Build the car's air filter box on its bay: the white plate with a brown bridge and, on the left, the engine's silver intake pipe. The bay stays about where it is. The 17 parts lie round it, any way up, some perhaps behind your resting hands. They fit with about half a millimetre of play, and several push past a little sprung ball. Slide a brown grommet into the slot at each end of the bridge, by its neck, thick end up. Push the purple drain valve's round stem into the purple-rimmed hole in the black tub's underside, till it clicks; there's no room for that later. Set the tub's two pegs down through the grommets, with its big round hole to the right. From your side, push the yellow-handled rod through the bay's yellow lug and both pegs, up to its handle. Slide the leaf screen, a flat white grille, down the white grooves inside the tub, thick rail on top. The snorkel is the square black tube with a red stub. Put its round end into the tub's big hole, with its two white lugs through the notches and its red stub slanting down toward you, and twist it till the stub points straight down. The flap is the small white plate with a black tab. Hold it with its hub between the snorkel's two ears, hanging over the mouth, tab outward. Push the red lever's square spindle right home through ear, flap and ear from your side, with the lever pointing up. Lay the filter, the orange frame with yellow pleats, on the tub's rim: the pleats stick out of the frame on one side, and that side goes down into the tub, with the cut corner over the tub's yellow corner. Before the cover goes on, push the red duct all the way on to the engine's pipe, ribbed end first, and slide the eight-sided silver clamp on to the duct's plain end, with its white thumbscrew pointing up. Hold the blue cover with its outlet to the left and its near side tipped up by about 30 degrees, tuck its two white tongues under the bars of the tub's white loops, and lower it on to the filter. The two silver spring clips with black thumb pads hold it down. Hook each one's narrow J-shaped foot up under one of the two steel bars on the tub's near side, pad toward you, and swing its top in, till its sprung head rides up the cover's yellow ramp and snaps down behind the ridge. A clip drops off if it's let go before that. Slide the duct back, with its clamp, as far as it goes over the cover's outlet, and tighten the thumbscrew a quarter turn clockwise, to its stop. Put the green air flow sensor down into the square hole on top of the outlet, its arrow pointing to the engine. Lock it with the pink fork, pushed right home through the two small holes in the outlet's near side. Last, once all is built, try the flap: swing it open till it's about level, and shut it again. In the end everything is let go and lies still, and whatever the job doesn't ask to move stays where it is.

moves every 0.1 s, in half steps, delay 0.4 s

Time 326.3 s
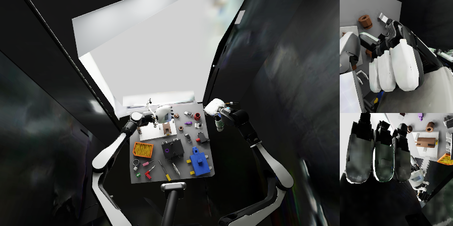C564 R555755361467587464544481412096 L486770380515598512596482521000

R434528532513490490480 L472462483499478486500
R443526528510490490492 L475466487500480487500
R439526526510490490500 L472470483496480488500
R432528526513490490500 L470470480496478488500
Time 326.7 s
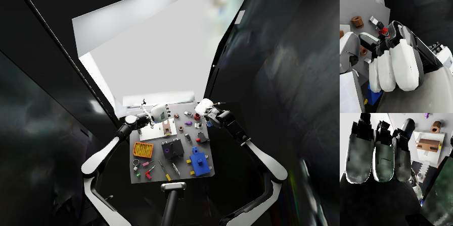C564 R544760366473591470547485413047 L482763378523596516590473533000

R440526523513490490500 L474472482497480490500
R434528522513488490500 L473474481494480489500
R432532526512488489500 L470474480493478490500
R440530523512488489500 L471476482494480492500
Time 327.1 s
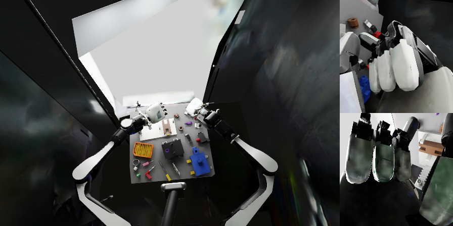C564 R536764371480595475550488414039 L478757376528594518583466544000

R433532521512488489500 L470476480494478492500
R432536523513488488500 L469476479490476490500
R440536520512488489500 L473480481490480490500
R440540517513486488500 L467480480491478492500
